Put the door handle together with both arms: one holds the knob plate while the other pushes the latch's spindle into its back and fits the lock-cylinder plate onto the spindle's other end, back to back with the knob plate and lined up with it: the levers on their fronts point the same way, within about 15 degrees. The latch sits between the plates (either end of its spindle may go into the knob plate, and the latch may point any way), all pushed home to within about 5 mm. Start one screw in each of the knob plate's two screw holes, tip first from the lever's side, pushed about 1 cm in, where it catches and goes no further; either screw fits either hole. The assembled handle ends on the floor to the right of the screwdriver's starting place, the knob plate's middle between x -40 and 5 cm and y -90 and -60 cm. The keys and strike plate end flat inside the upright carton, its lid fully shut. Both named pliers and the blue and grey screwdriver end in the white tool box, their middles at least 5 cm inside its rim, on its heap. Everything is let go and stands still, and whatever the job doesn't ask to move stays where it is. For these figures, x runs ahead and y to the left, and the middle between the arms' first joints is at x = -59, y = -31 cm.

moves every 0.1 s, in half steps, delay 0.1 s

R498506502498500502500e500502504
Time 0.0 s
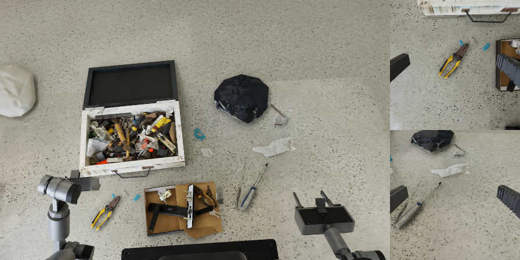C563 R595789335494561579600499508092e619770212 L394790336498596528599499510092e392774278

R491522507495502508500e497510514
R477544514491506517500e492518525
R460566521484508525500e488528543
R446580526478508528500e485536559
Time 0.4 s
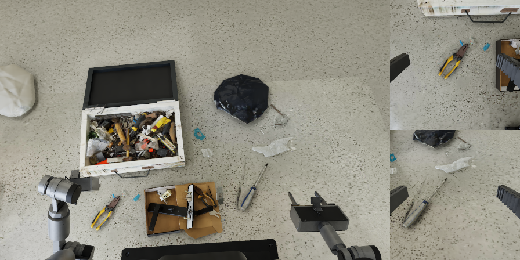C563 R590796337490565575599509505092e617773217 L394790336499596528599498510092e392774278

R427590528473506532500e482538573
R411596527469506532500e479536581
R402598526465506529500e476534592
R398596524464506525500e475528602
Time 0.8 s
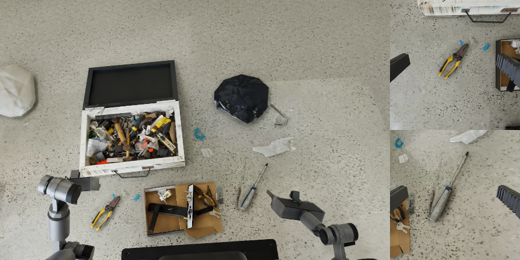C563 R573817342477577560594533495092e613781233 L394790336499596528599498510092e392774278

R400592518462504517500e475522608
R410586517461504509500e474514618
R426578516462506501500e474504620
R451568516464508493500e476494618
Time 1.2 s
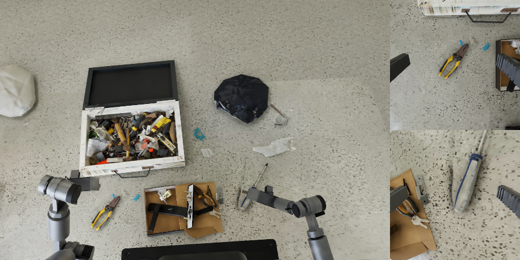C563 R551837345470588536590539480092e607785257 L394790336498596528599499510092e392774278

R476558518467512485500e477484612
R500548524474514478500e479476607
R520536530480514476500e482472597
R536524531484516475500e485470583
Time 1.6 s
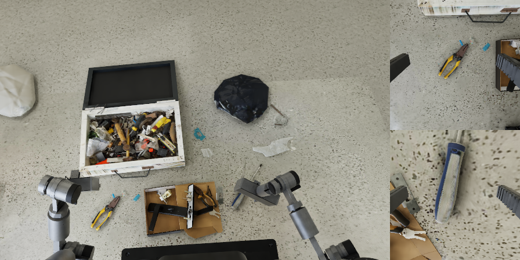C563 R547849348484597516591521464092e602781280 L394790336498596528599499510092e392774278

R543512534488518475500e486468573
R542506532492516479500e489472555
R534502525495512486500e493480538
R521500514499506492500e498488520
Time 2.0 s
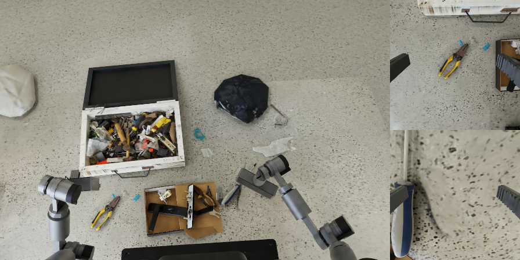C563 R555852354503600509588502452092e599775294 L394790336498596528599499510092e392774278

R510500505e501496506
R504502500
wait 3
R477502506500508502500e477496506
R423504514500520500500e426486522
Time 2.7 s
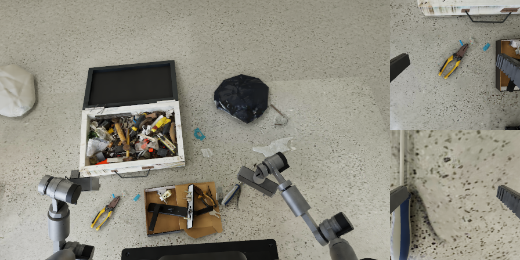C563 R557852356506599508586499450092e596774297 L394790336498596528599499510092e392774278

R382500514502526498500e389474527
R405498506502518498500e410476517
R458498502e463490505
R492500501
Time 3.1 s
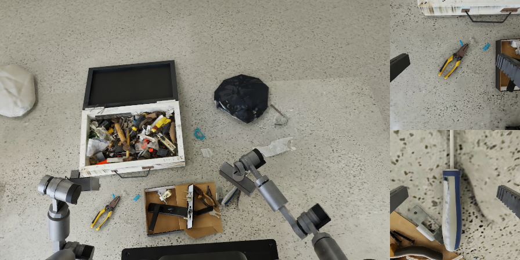C563 R538852358508599509579499438092e581770301 L394790336498596528599499510092e392774278

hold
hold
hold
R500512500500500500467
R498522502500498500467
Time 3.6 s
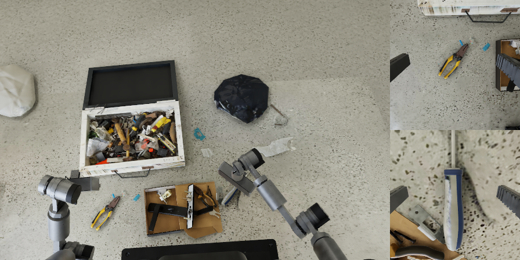C563 R538853358508599508578499438087e580770301 L394790336498596528599499510092e392774278

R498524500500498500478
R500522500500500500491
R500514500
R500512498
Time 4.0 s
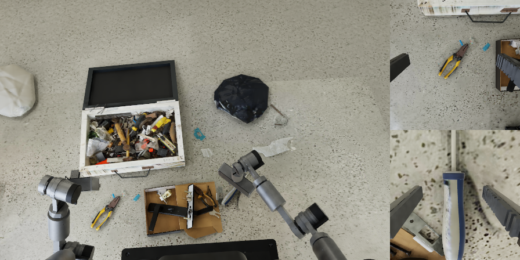C563 R538857358508599509578499438062e579770301 L394790336498596528599499510092e392774278

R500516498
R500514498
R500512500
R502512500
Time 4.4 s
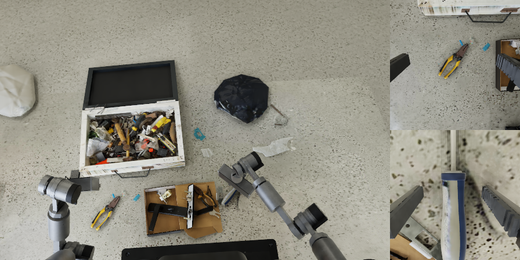C563 R538860358508599509578499438061e578770301 L394790336498596528599499510092e392774278

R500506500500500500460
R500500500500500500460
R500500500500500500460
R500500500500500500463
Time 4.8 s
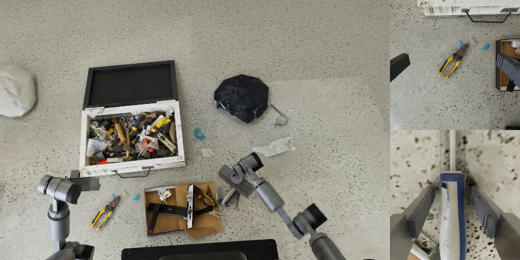C563 R538861358508599509578499438030e578770301 L394790336498596528599499510092e392774278

R500500500500500500476
R500500500500500500477
R500500500500500500477
R500492500
R500484502
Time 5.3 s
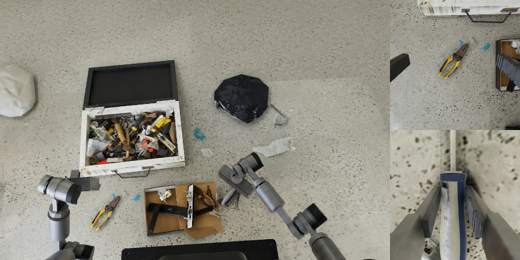C563 R538861358508599509579499438024e578770301 L394790336498596528599499510092e392774278

R502482502
R502482502
R500482502
R500480502
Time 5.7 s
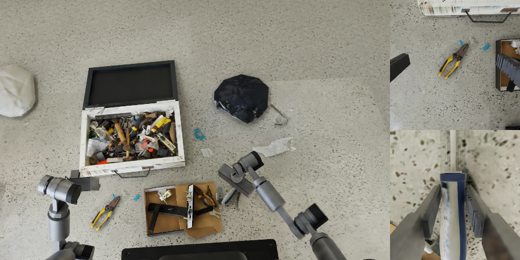C563 R538857358508599509579499439024e579770301 L394790336498596528599499510092e392774278

R500488502
hold
hold
hold
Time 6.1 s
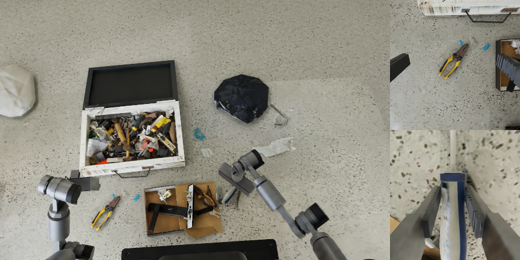C563 R538855358508599509579499439024e579770301 L394790336498596528599499510092e392774278

R494500500500496502490e500500500
R476500498497490510490e504500500
R452498496496484522490e508502501
R432490496497476532490e512504497
R418480499499472538490e514504497
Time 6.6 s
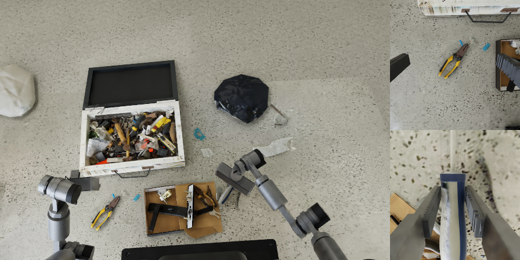C563 R530854358496600507584507447024e580770301 L394790336498596528599499510092e392774278

R409468504502470542490e516504499
R405452512508470547490e518504498
R406438518514472551490e520506496
R417426529518476550490e522506496
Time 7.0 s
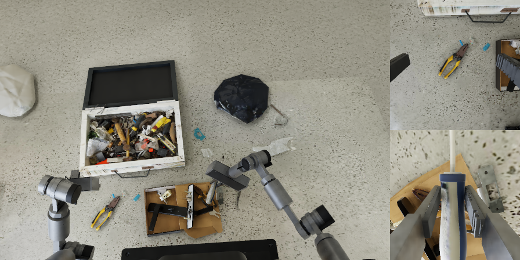C563 R510846359461592506587539469024e584771301 L394790336498596528599499510092e392774278

R431416536522480546490e520504498
R445414540525486542490e518504496
R460416541523492536490e516504495
R475430536520494530490e514502497
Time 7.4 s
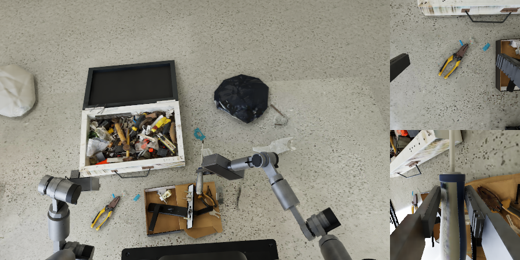C563 R496828367432572512571569490024e588772300 L394790336498596528599499510092e392774278

R486446529516496521490e510502499
R495468518509500511490e506502499
R497488508e502500500
hold
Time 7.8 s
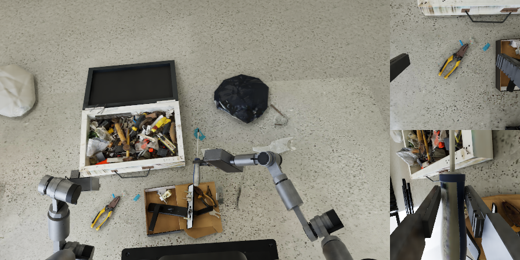C563 R493818372422561517561579499024e590772299 L394790336498596528599499510092e392774278

hold
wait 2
L502502502e500500500
L511504511502502498500e500502498
L522508522504506496500e500502496
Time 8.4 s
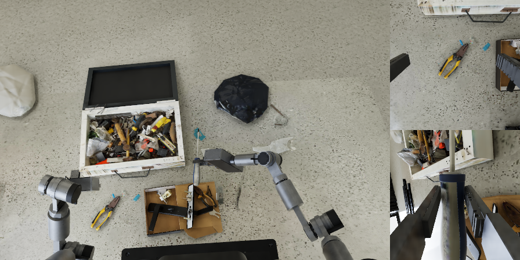C563 R493818372422561517561579499024e590772299 L394790336499596529599498510092e392774278

L534514531507508493500e499504492
L545518538507508491500e499506490
L557522543509510489500e499506488
L571524544511512485500e499508484
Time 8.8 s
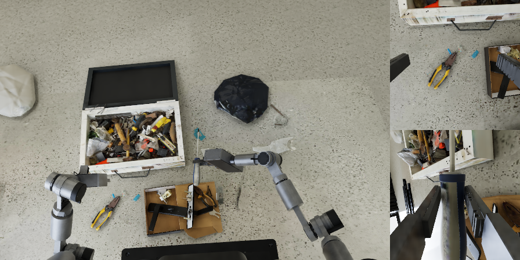C563 R493818372422561517561579499024e590772299 L402793344506594533600492504092e392775276

L581528543509512483500e499508484
L591530542510512479500e499508484
L601532537510510477500e498510482
L608534531508510475500e498508482
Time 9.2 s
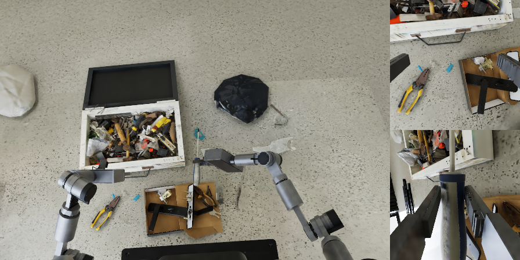C563 R493818372422561517561579499024e590772299 L421799353523589540597478494092e392776273

L612532525506510470500e499508482
L613528519505506468500e500510480
L611526511505504466500e500510480
L610522505503504466500e498510478
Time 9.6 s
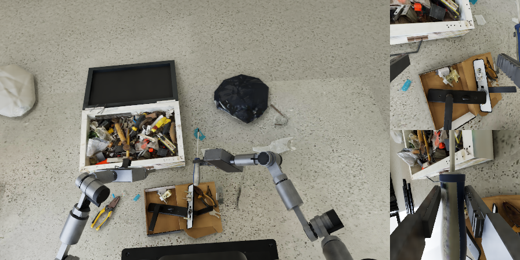C563 R493818372422561517561579499024e590772299 L446806359545579542589457487092e391778269

L605522497501502466500e500508480
L599520494499498466500e500508478
L589516493497496466500e500508480
L577514490497494468500e500506480
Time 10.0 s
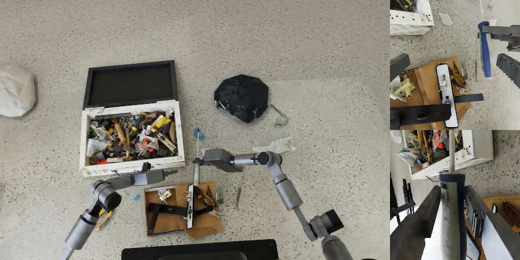C563 R493818372422561517561579499024e590772299 L468810358564565542575435486092e391780264

L567512490496494472500e500506480
L557512489496494474500e499506484
L547510490496492476500e499504484
L539508491496492480500e499504486
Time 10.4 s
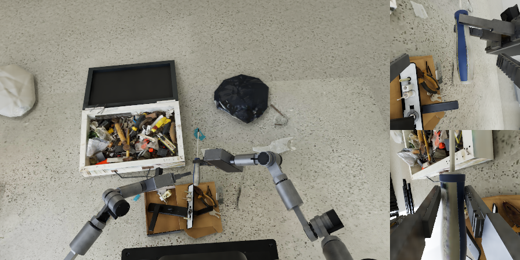C563 R493818372422561517561579499024e590772299 L482813356574550544559420492092e391782260

L531506493496492482500e501504488
L521506494495494486500e501502490
L512506495497496490500e500502494
L508502499499496494500e498500496
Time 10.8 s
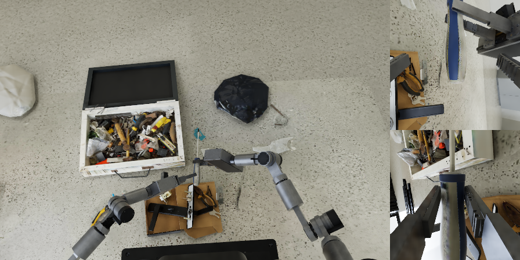C563 R493818372422561517561579499024e590772299 L488814355578542546549413497092e391782258

Le500500500
hold
hold
hold
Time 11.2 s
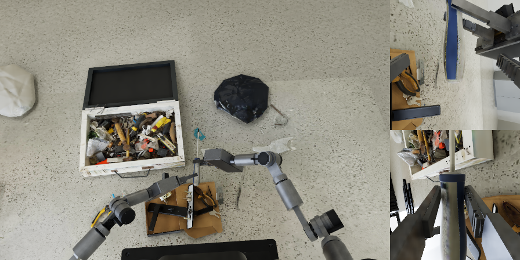C563 R493818372422561517561579499024e590772299 L489814355578541547547412499092e391782258

hold
L510504503500502502463
L518508505500502502463
L519506510500500500473
L519506512500500500487
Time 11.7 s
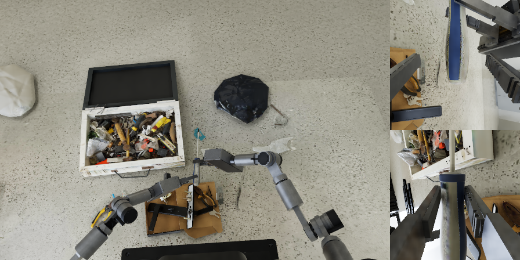C563 R493818372422561517561579499024e590772299 L491816355578542546548412499065e393782259

L519508512500500500495
L519508512
L515506509
L511504507
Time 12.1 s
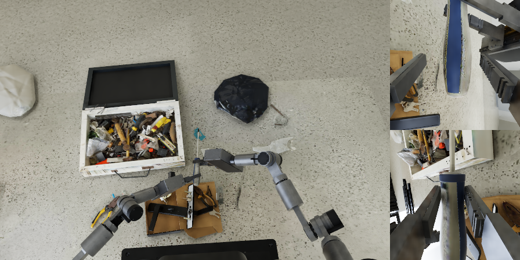C563 R493818372422561517561579499024e590772299 L495818357578543546548412499057e396782261

L508502505
L506500502
L502500502500500500460
L500500500500500500460
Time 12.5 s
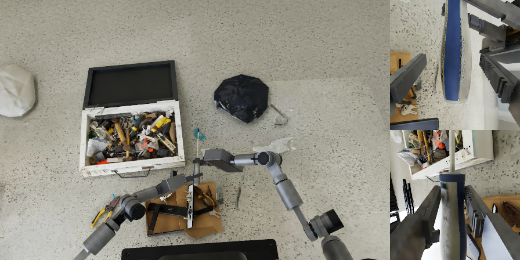C563 R493818372422561517561579499024e590772299 L496819358578542546548412499051e398782262

L500500500500500500460
L502500500500500500468
L502502500500500500472
L500502500500500500472
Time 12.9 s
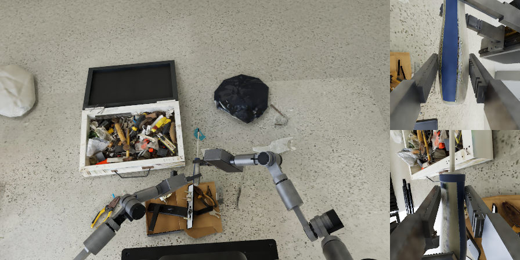C563 R493818372422561517561579499024e590772299 L497819358578542546548412499029e398782262

L500500500500500500472
hold
R502500500500500500519
R502500500500500500519 L498500502
R500498500500500500514
hold
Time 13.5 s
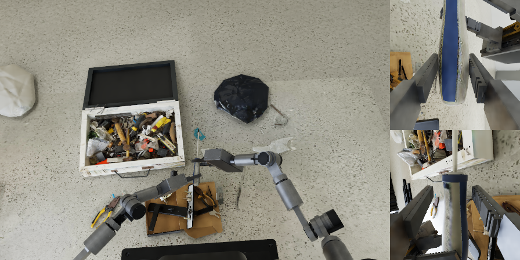C563 R493818372422561517561579499041e590772299 L497819358578543546548412499029e398782262

R502500500 L498498500
R502500502
R506490500 L500496500
R510482497 L500490500
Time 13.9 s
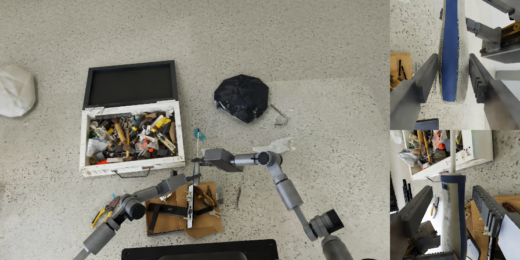C563 R493818373422560517561579499041e591772300 L497819358578543546548412499029e398782262

R512482497 L500488500
R512480499 L500488500
R512480497 L500488500
R512480497 L500488500
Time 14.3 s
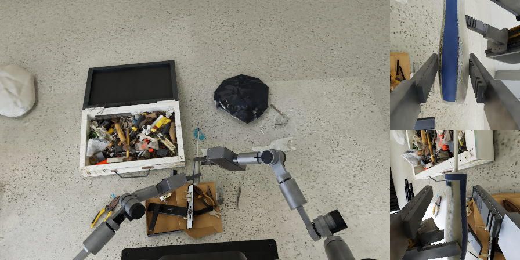C563 R495813372422560517561579499041e593772300 L497816358578543546548413499029e398782262

R512482499 L498488500
R512482499 L498486500
R512480499 L500486500
R510480497 L500488500
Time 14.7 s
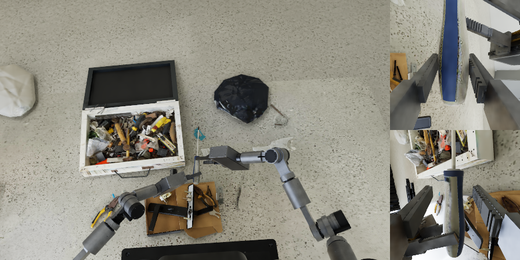C563 R498809371422560517561579499041e596772300 L497813358578543546548413499029e398782262

R506490499 L500494500
hold
hold
hold
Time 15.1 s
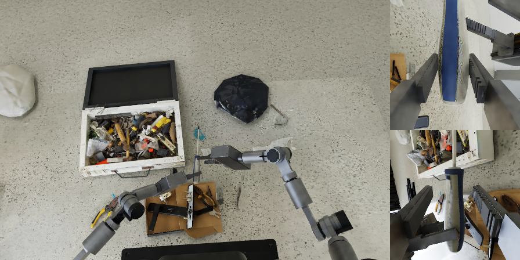C563 R498807371422560517561579499041e597772300 L497812358578543546548413499029e398782263

L483512509503502508490e491496507
L437548533510504527490e476488522
L372584566518506552490e458478541
L308598592520510570490e445466554
L252588608520510578490e435454563
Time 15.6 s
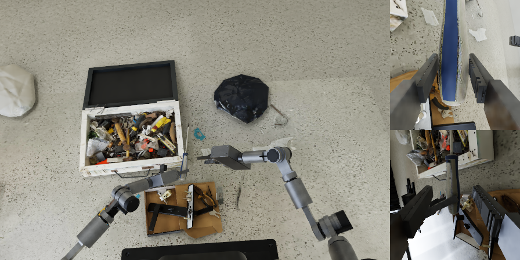C563 R499807371422560517561579499041e597772300 L477826368566559547570430489029e392779268

L216562607515508580490e429444560
L207528594512508577490e433440555
L231498574506506567490e444444546
L285482548502502550490e457452533
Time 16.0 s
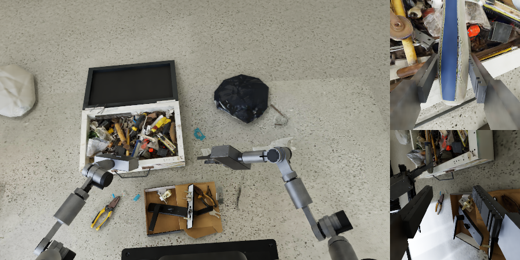C563 R499807371422560517561579499041e597772300 L418838388528581551596482477029e379768280

L370482523500500528490e474470520
L451492508499500510490e491488507
L492498501
hold
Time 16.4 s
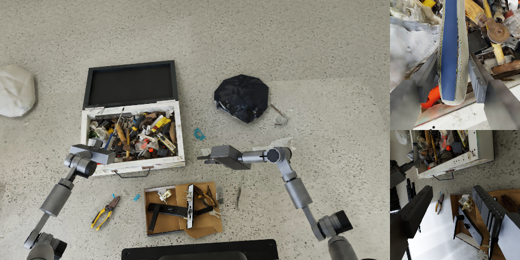C563 R499807371422560517561579499041e597772300 L393835393512585551597500477029e373762284

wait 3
L500510502
L500520502
L500524500
L502524502
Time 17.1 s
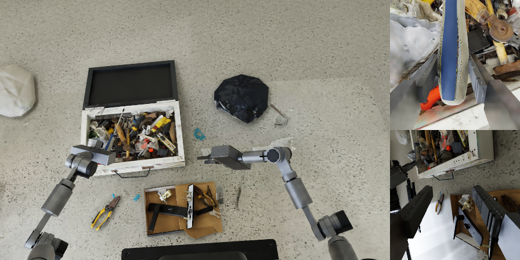C563 R499807371422560517561579499041e597772300 L393838393512585551597500477029e374763284

L502524502
L500524500
L502522502
L502524502
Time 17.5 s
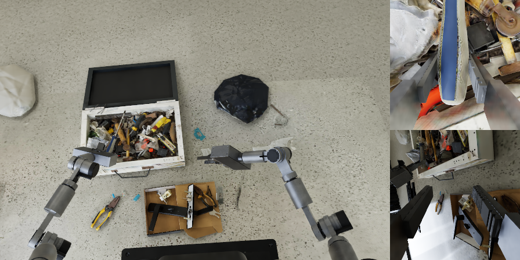C563 R499807371422560517561579499041e597772300 L394843394512585551597500477029e376763285

L500518500
L500510500
L500504500500500500514
L500502500500500500514
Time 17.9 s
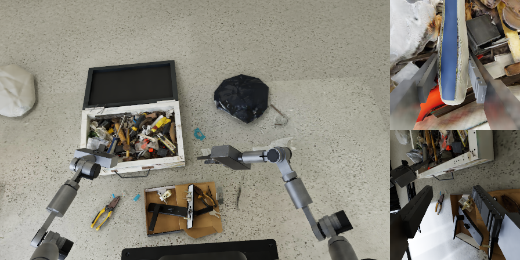C563 R499807371422560517561579499041e597772300 L394847394512585551597500477030e377764285

L500500500500500500511
hold
hold
hold
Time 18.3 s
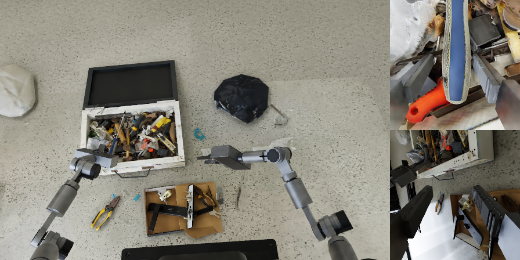C563 R499807371422560517561579499041e597772300 L394847394512585551597500477042e377764285

L500490500
L498480500
L498476502
L496478502
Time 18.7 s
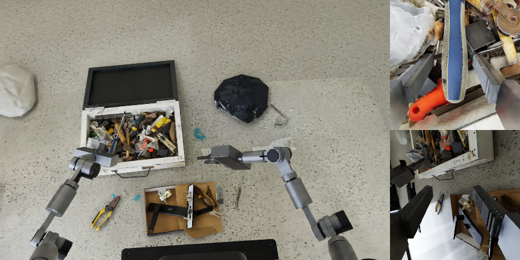C563 R499807371422560517561579499041e597772300 L394844394512585551597500476042e377763285

L498478500500500500528
L498476498500500500528
L498478496500500500518
L499478492500500500505
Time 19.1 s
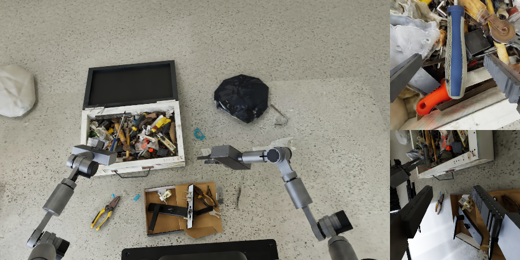C563 R499807371422560517561579499041e597772300 L394838394512585552597500476068e375763285

L501478492
L499480492
L501478490
L501478490
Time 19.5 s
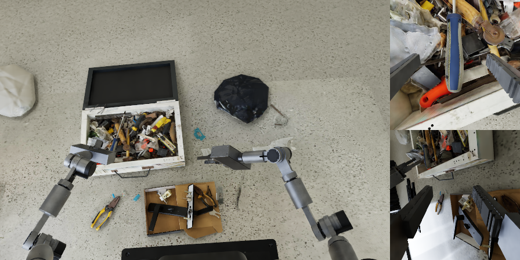C563 R499807371422560517561579499041e597772300 L394833393513585552597500476070e372762283

L499480492
L499480492
L499488494
hold
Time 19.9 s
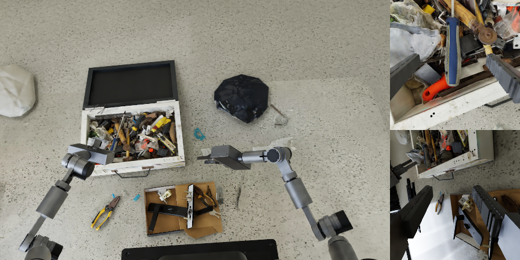C563 R499807371422560517561579499041e597772300 L394829391513585552597500476070e370762282

hold
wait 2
R499512494504496496500e498500500
R494548479513484483500e492504497
R489590461527470468500e484504495
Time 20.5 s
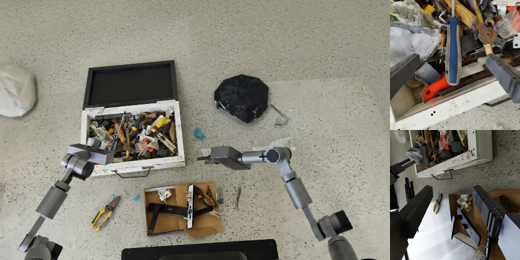C563 R499810370424563517564577503041e596772299 L394829391513585552597500476070e370762281

R490618447536460459500e481508490
R499628442538452455500e479508490
R507620444540446455500e479506490
R512602453536448459500e481506490
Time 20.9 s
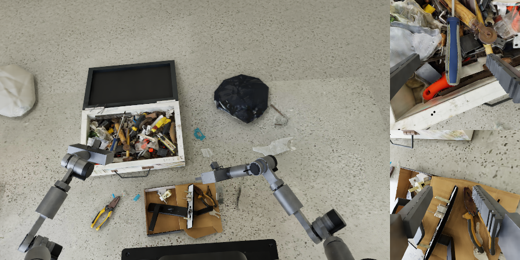C563 R498835359441580514576548544041e593774298 L394829391513585552597500476070e370762281

R513580465529458468500e483504493
R508546481518474481500e490504495
R503516492507490493500e496500500
hold
